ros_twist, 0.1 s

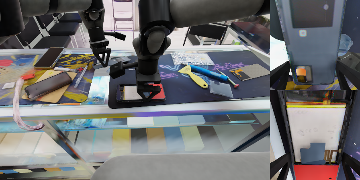R 377 19 23, 0 0 -100, 100 4 0, 78. L 543 186 24, -24 -10 -97, -90 -35 26, 71. Base. Camera 65 62 356, 68 -1 -73, -2 -100 0

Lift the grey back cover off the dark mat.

right_twist: {linear: {x: 0.000, y: 0.000, z: 0.000}, angular: {x: 0.00, y: 0.00, z: 0.00}}
right_gripper: {position: 0.085}
left_twist: {linear: {x: 0.000, y: 0.000, z: 0.000}, angular: {x: 0.00, y: 0.00, z: 0.00}}
left_gripper: {position: 0.066}
cmd_vel: {linear: {x: 0.000, y: 0.000}, angular: {z: 0.00}}
